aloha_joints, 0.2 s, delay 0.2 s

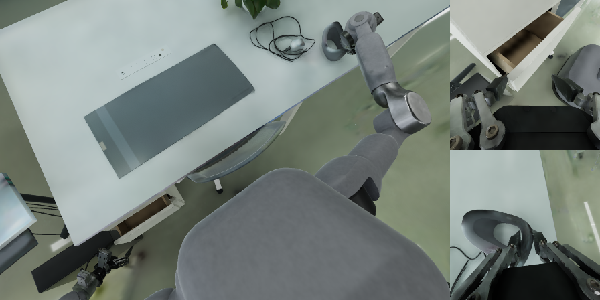R joints -40 18 19 54 126 -20 61, 414 -877 68, 18 -53 -83, -98 -4 -19, 26. L joints 76 -41 -29 -56 -17 -21 61, 286 459 -218, 41 -58 -71, -78 -62 6, 88. Camera 96 19 915, 26 -17 -95, -56 -83 0
[1.332, -0.718, -0.498, -0.976, -0.292, -0.373, 1.062, 1.00, -0.695, 0.314, 0.326, 0.934, 2.193, -0.348, 1.069, 0.29]

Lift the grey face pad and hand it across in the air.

[1.408, -0.705, -0.522, -1.015, -0.301, -0.387, 1.049, 1.00, -0.695, 0.314, 0.326, 0.934, 2.194, -0.348, 1.069, 0.00]
